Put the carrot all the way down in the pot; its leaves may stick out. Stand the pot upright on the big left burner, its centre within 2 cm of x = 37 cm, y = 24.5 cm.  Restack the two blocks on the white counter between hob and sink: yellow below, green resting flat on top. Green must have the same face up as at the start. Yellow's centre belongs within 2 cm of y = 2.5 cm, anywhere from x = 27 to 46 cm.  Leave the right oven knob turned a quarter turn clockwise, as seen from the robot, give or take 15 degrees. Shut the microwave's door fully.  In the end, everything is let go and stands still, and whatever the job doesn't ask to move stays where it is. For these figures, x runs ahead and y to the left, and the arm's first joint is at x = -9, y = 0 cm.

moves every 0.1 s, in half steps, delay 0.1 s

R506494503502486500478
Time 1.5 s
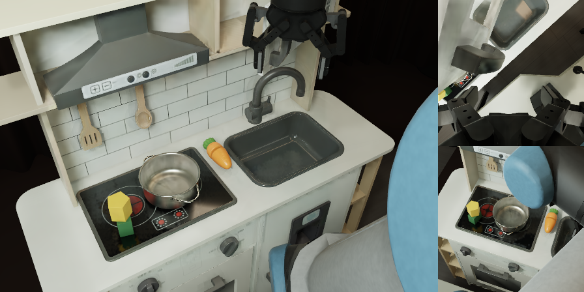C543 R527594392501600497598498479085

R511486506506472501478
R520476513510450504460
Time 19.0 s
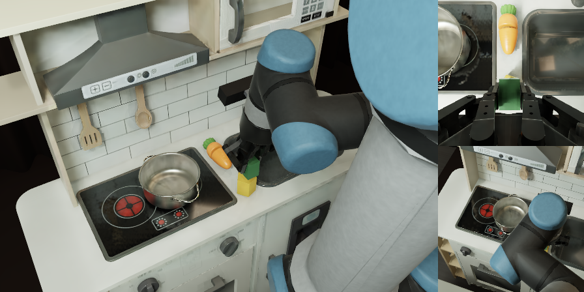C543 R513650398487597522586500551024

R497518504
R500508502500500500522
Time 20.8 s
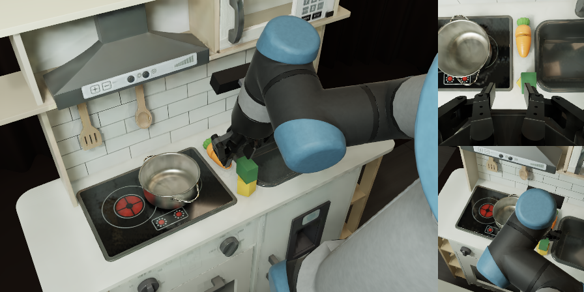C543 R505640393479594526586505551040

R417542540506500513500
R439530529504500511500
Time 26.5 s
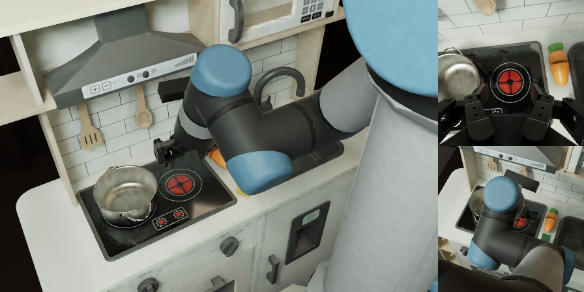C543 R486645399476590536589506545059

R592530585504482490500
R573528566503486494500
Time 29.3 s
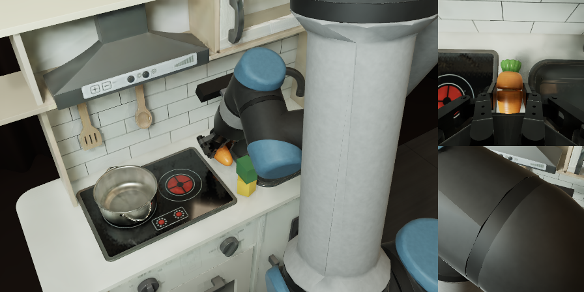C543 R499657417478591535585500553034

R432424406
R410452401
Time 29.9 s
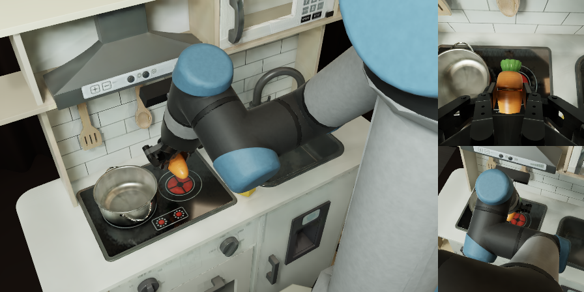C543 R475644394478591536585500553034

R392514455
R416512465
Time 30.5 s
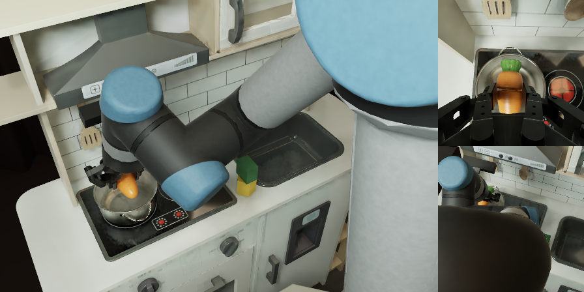C543 R456646385478591536585500553034

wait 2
R497528504
R497554506
R497572508
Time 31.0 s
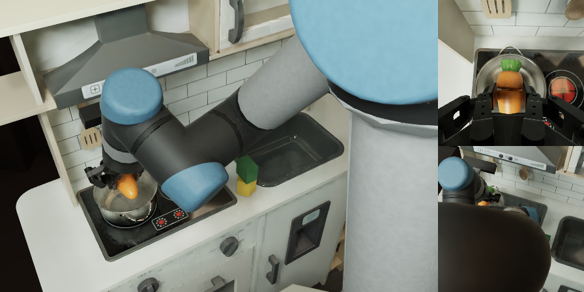C543 R455648386478591536585500553034

R499568508
R499548506
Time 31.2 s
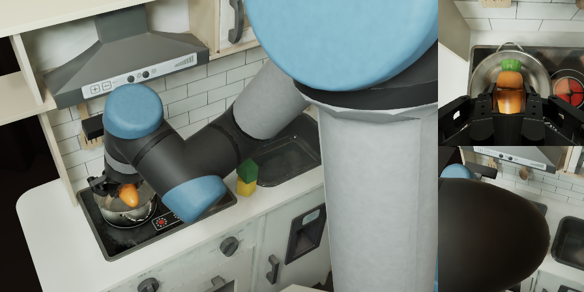C543 R455655387478591536585500553034

R500530502
R500512500500500500514
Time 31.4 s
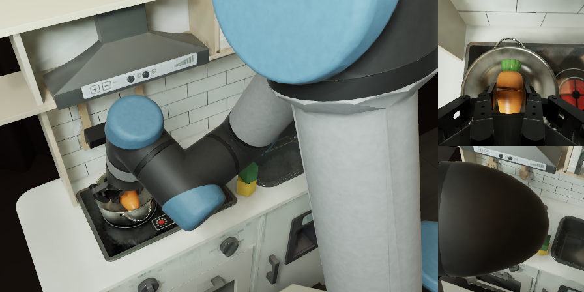C543 R455659387478591536585500553034

R502506500500500500512
R502502498500500500512
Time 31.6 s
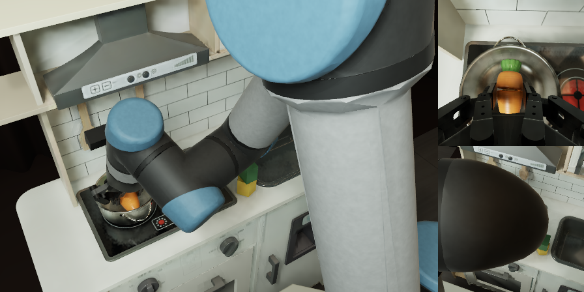C543 R455660387478591536585500553037

R502502498500500500505
hold
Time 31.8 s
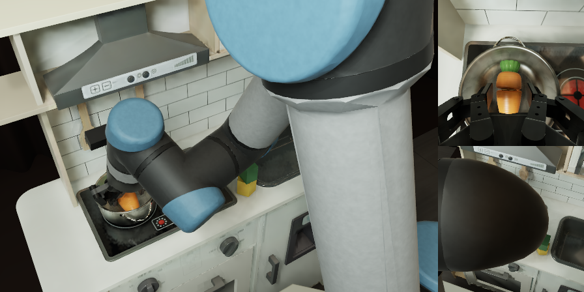C543 R455660387478591536585500553046

hold
hold
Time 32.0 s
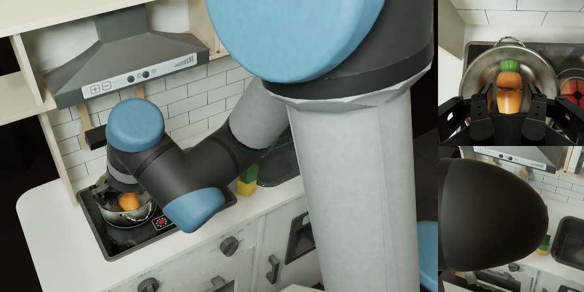C543 R455660387477591536585500553046

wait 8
R505476491
R513452480
R526410464
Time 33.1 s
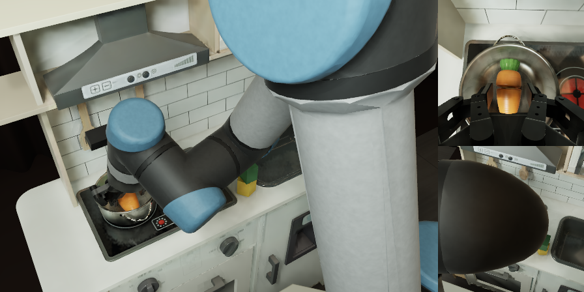C543 R455658386478591536585500553046

R534388453
R569416444505500491500
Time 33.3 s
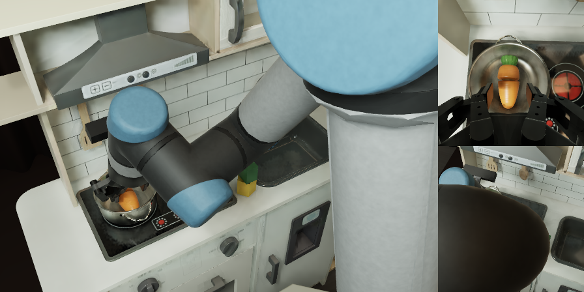C543 R458650383478591536585500553046

R601464439509502481500
R627506439512502474500
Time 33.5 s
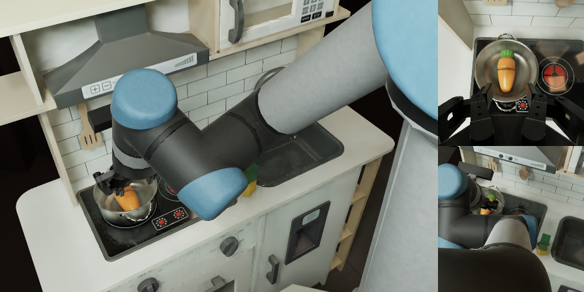C543 R465643378481591537585496553046

R627512439514502474500
R630520443514502474500
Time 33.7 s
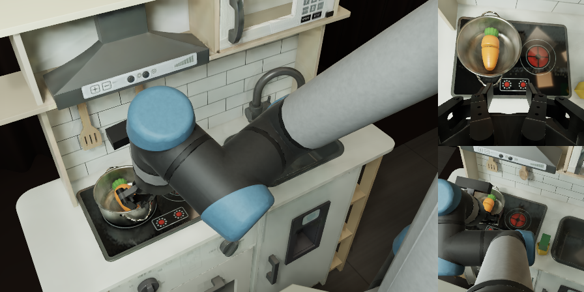C543 R476644372489591540585487552046

R630522443514502474500
R629534465515502470500
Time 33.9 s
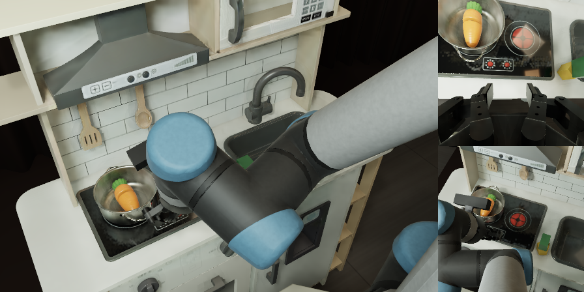C543 R488646367497590544583478551046

R626544483515502468500
R582576521520502465500
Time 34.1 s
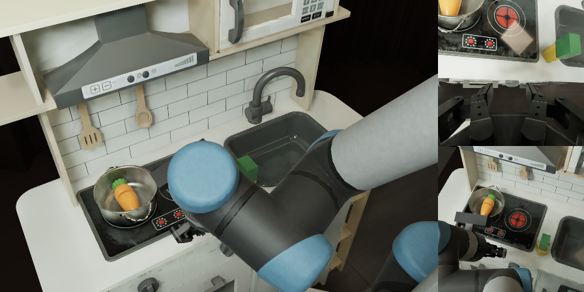C543 R500650364506587549581468549046

R538598542523500467500
R491620519528496466500
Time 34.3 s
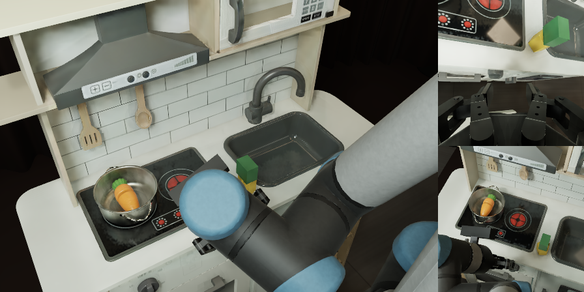C543 R507656366515583554577456546046

R477620480529494470500
R470598459526492476500
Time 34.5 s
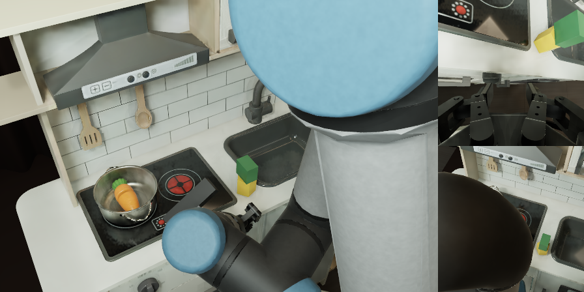C543 R507668367523576561571444543046

R477574468519494483500
R486534484509498491500
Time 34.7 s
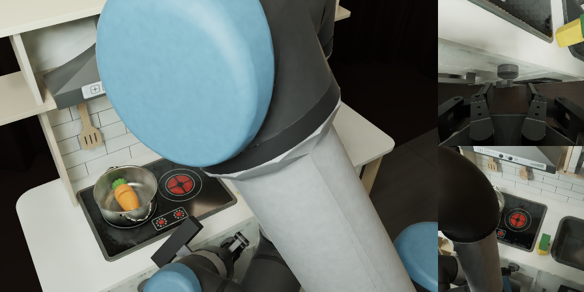C543 R504677363527569567566436539046

R491514495
R496498501
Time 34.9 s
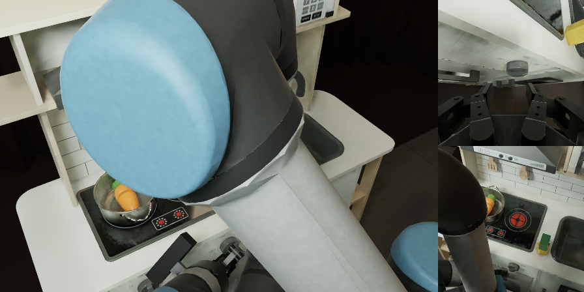C543 R503680362529566569563433538046

R496498501
R498498502
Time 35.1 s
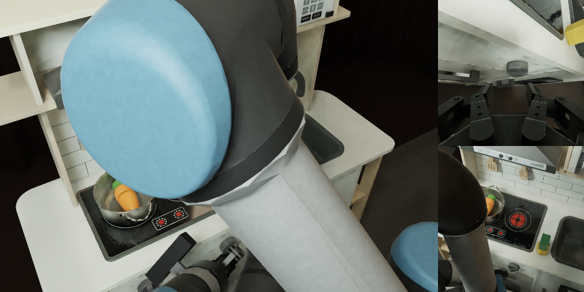C543 R503680362529566569564433538046

R496498501
hold
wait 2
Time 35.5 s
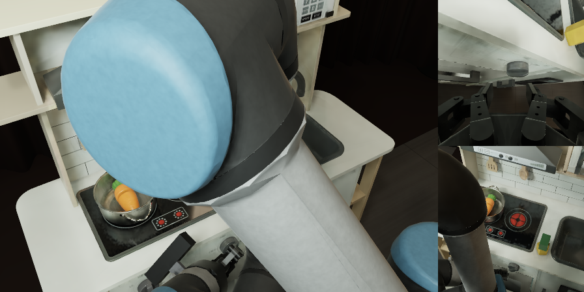C543 R503680362529566569564433538046

hold
R500504512
R500510526
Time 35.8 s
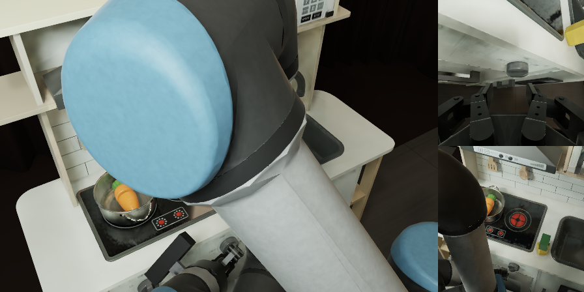C543 R503680362529566569564433538046

R501518535
R503522533
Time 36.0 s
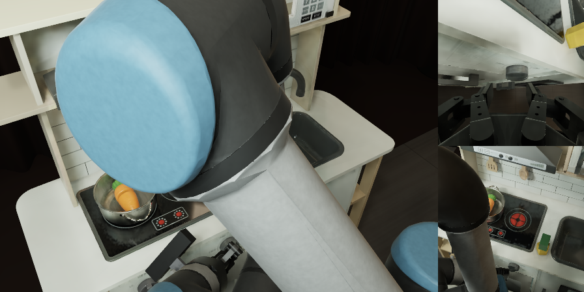C543 R503681365528566569564433538046

R507520521
R510518512
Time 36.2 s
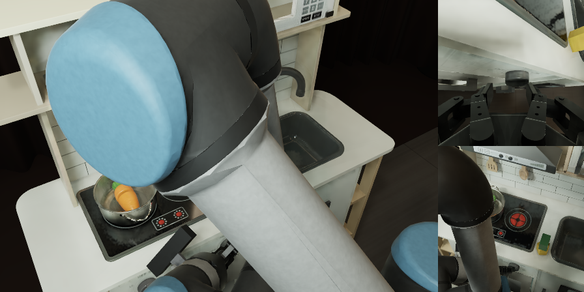C543 R503682368528566570564433538046

R509512505495500505500
R510510504492500511500
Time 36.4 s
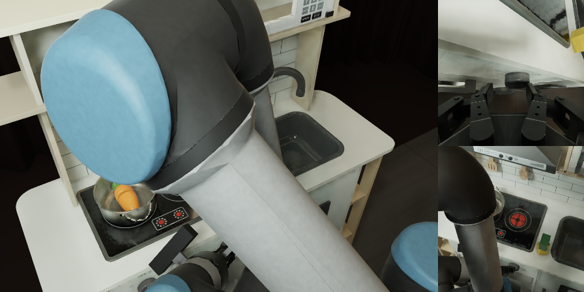C543 R503683369528566569564433538046

R510506502489500517500
R510508502489500517500
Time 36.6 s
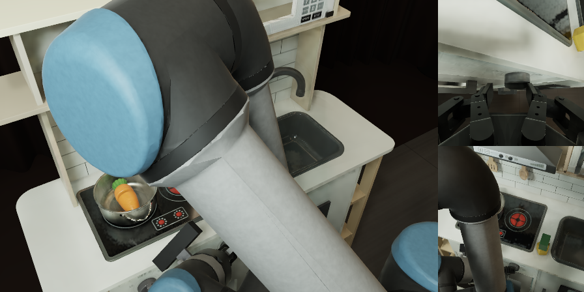C543 R504684369525569568567437539046

R510508502487500518500
R508510501487500518500
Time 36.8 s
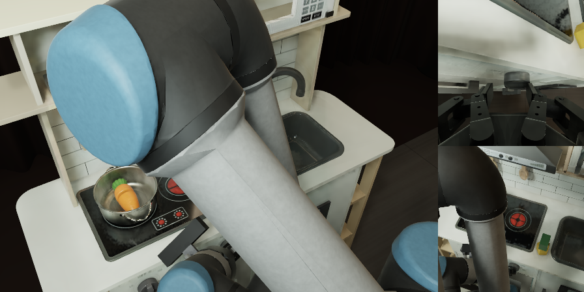C543 R504684369521573566571443541046

R506510499487500518500
R504512499487500516500
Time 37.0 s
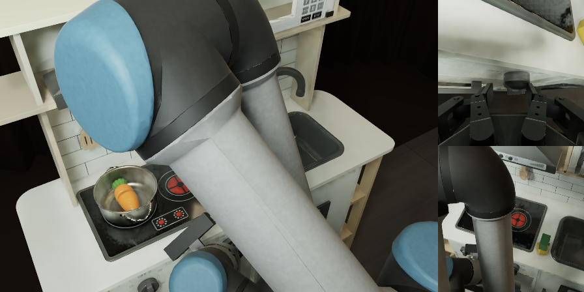C543 R505684370516576563574449543046

R505512497488500514500
R503510496490500513500
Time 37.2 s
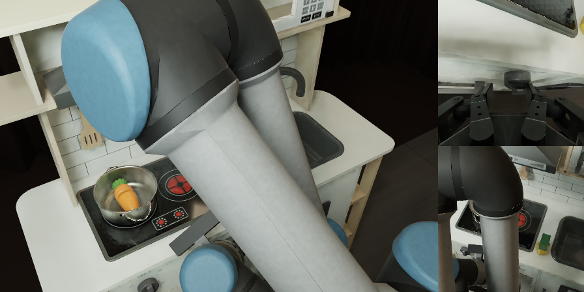C543 R505685370512579560577455545046

R503508496493500509500
R501506496495500507500
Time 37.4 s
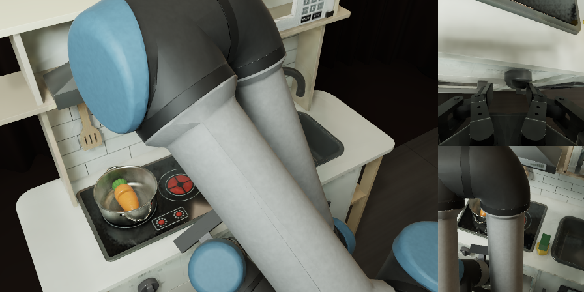C543 R505686370508581558579459546046

R503506496
R503506496
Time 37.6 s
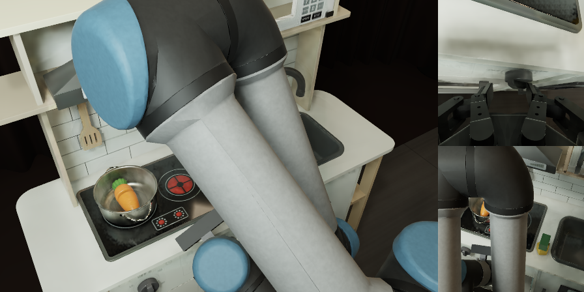C543 R505686370506582557580461547046

R505504497
R503504496
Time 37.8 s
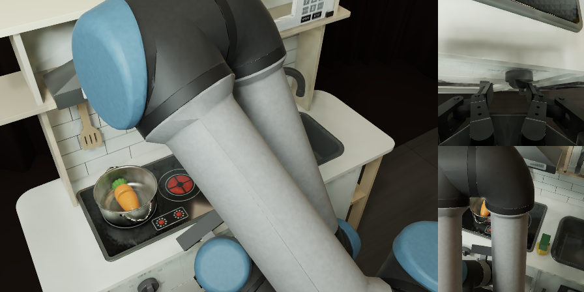C543 R505686370506582557580462547046

hold
hold
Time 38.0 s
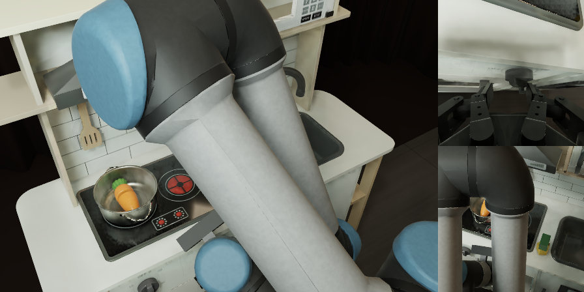C543 R505686369506582557580462547046

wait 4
R500476488496500501507
R502450474493500503507
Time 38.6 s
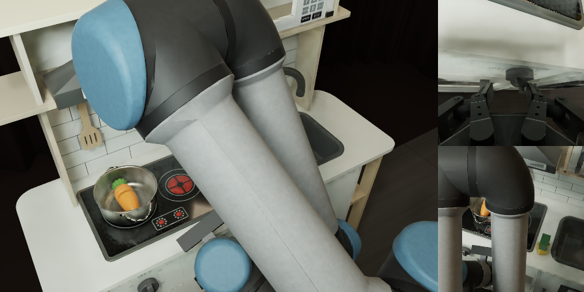C543 R505686369506582556580462547046

R496412475487502506525
R490396486483504507519
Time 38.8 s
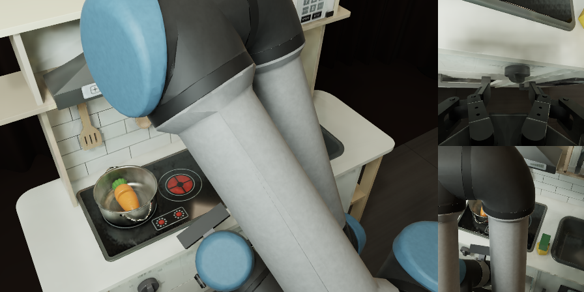C543 R506681366506584554580464548054

R486394496483506507530
R490410496485504506517
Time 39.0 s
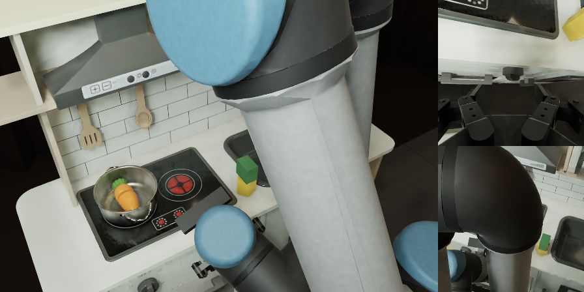C543 R505672365505588548581468549070

R494448499493502503513
R495476503
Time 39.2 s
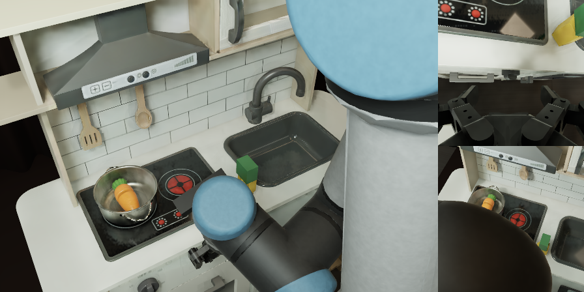C543 R504665365504590544582472549084

R497498504
R498496502
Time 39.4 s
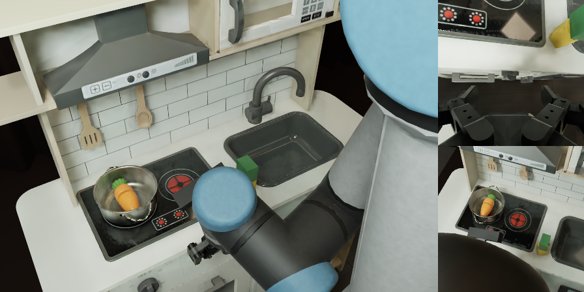C543 R504663365504590544582472549085

hold
hold
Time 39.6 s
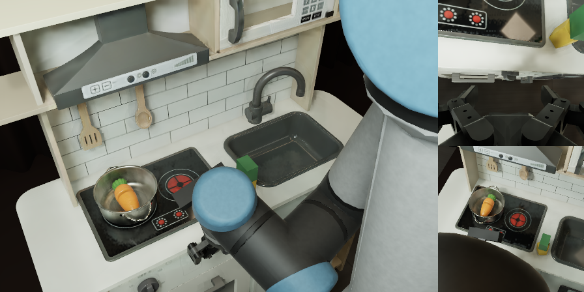C543 R504663365504590544582472549085

hold
hold
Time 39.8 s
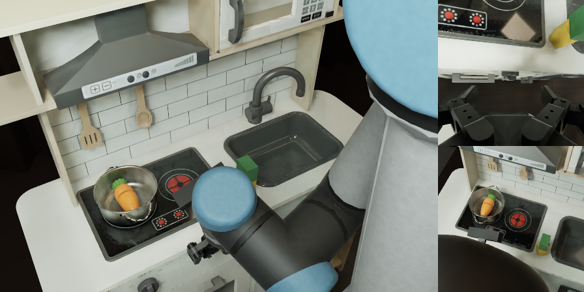C543 R504663365504590544582472549085

hold
hold
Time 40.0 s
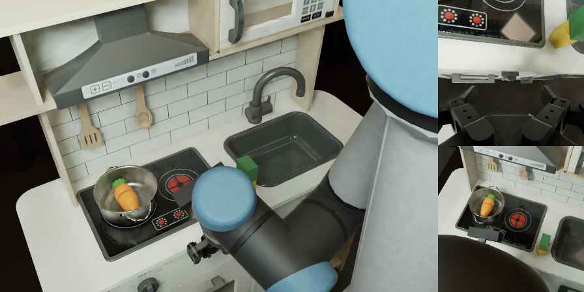C543 R504663365504590544582472549085

hold
hold
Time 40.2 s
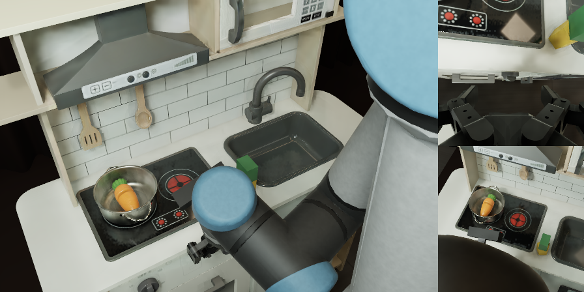C543 R504663365504590544582472549085

hold
hold
